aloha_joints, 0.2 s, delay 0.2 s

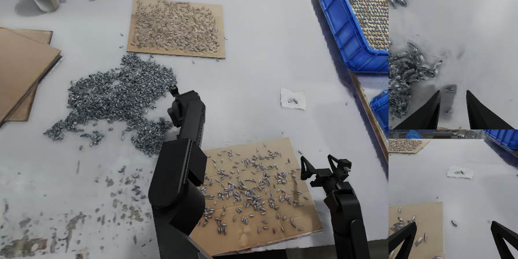R joints 4 5 -2 -106 -5 0 33, 444 -234 92, 94 0 -35, 0 -100 1, 99. L joints 63 -10 -60 29 65 36 -69, 629 226 44, 10 5 -99, 37 -93 -1, 34. Camera 259 284 820, 39 -12 -91, -8 -99 10
[1.092, -0.176, -1.045, 0.505, 1.126, 0.630, -1.201, 0.34, 0.071, 0.090, -0.034, -1.848, -0.086, 0.004, 0.568, 0.99]

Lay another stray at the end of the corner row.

[1.078, -0.167, -1.041, 0.483, 1.132, 0.621, -1.187, 0.36, 0.075, 0.092, -0.036, -1.845, -0.089, 0.006, 0.562, 0.99]
